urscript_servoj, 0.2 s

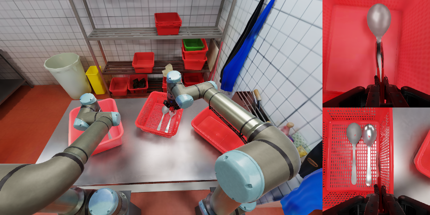R joints 109 -82 92 -107 -95 -141, 508 -40 278, 13 -5 -99, -34 -94 0, 5. L joints 87 -92 119 -124 -86 -209, 469 461 174, 12 6 -99, 46 -89 0, 8. Camera -94 53 986, 66 -1 -75, -3 -100 -1
servoj([1.9040, -1.4313, 1.6031, -1.8659, -1.6596, -2.4621]) # right
rq_move(240) # right
servoj([1.5249, -1.6092, 2.0759, -2.1556, -1.5003, -3.6459]) # left
rq_move(230) # left

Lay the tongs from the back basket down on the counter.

servoj([1.8864, -1.5396, 1.7086, -1.8554, -1.6550, -2.4707]) # right
rq_move(255) # right
servoj([1.5031, -1.6532, 1.9955, -2.0359, -1.5008, -3.6382]) # left
rq_move(254) # left
